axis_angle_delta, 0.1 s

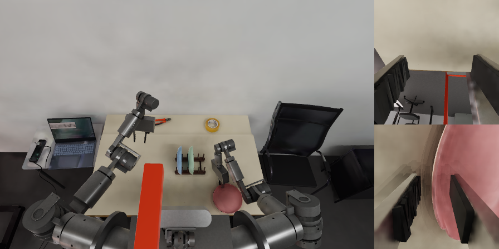R 349 -276 28, -47 -18 -87, -81 -29 50, 26. L 536 248 306, -38 12 -92, -6 -99 -11, 56. Camera -131 -3 1478, 56 -3 -83, -1 -100 2

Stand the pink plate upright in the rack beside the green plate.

right position: -0.1 0.0 -0.2; rotation: 0.47 -0.83 -0.29 0.1; gripper: 2.5
left position: 0.0 0.0 0.0; rotation: 0.43 -0.20 0.88 0.1; gripper: 5.5
